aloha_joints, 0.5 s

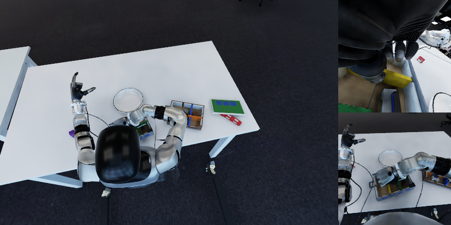R joints -69 -35 71 -5 -40 -40 21, 221 56 64, 27 0 -96, 31 -95 8, 7, tips -9 -87 129, -10 -106 128, 0 -81 80, 14 -82 76, 29 -85 72. L joints -37 27 9 46 7 -20 2, 463 228 197, 71 -70 -3, 63 62 46, 88, tips -18 37 135, -21 148 127, 0 80 79, 14 84 74, 31 84 74. Camera -142 -125 831, 50 -6 -87, -14 -99 0
[-0.647, 0.464, 0.156, 0.795, 0.116, -0.348, 0.040, 1.00, -0.018, 0.037, 0.135, -0.021, 0.148, 0.127, 0.000, 0.080, 0.079, 0.014, 0.084, 0.074, 0.031, 0.084, 0.074, -1.207, -0.609, 1.235, -0.094, -0.690, -0.700, 0.368, 0.08, -0.009, -0.087, 0.129, -0.010, -0.106, 0.128, 0.000, -0.081, 0.080, 0.014, -0.082, 0.076, 0.029, -0.085, 0.072]

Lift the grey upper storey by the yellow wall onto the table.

[-0.647, 0.464, 0.156, 0.795, 0.116, -0.348, 0.040, 1.00, -0.018, 0.037, 0.135, -0.021, 0.148, 0.127, 0.000, 0.080, 0.079, 0.014, 0.084, 0.074, 0.031, 0.084, 0.074, -1.218, -0.598, 1.227, -0.085, -0.699, -0.695, 0.354, 0.00, -0.009, -0.087, 0.129, -0.010, -0.106, 0.128, 0.000, -0.081, 0.080, 0.014, -0.082, 0.076, 0.029, -0.085, 0.072]
